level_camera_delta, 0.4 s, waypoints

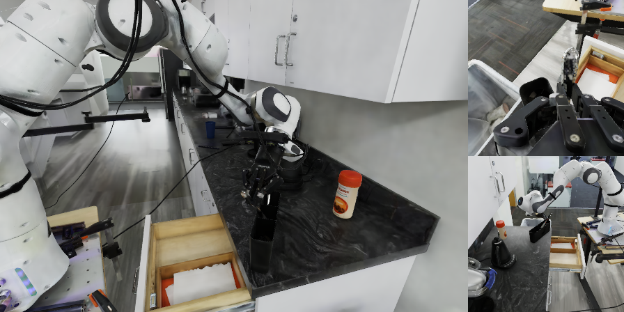R 57 346 540, -38 68 -63, -78 13 61, 15. Camera 522, 1 37 93, 100 -2 0

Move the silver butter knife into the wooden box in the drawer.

R476404477499499501485
